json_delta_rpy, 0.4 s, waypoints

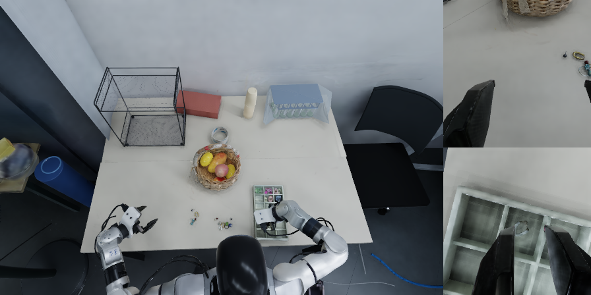R 220 -130 44, -8 46 -89, 98 17 0, 20. L 249 303 144, 61 -61 -50, -70 -71 1, 63. Camera 23 56 1056, 48 -3 -88, -4 -100 1

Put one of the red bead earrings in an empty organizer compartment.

{"right": {"position": {"x": 36.0, "y": 158.6, "z": 5.7}, "rotation": {"roll": 2.3, "pitch": 0.9, "yaw": 9.2}, "grip": 0.30}, "left": {"grip": 0.78}}
